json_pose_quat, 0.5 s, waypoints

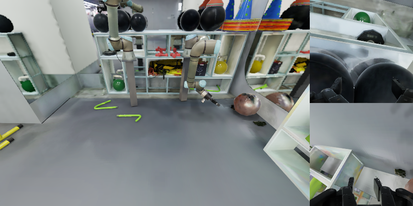R -539 -544 211, -74 -54 -40, 68 -59 -44, 38. L 373 590 1046, 49 0 -87, 1 100 1, 88. Camera -1538 341 971, 83 -15 -54, -18 -98 -1
{"right": {"position": [-0.539, -0.544, 0.211], "rotation": [0.036, 0.707, 0.449, -0.545], "gripper": 0.038}, "left": {"position": [0.373, 0.590, 1.046], "rotation": [0.255, 0.006, 0.967, 0.004], "gripper": 0.088}}

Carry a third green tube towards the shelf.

{"right": {"position": [-0.621, -0.448, 0.247], "rotation": [-0.047, 0.518, 0.501, -0.692]}}
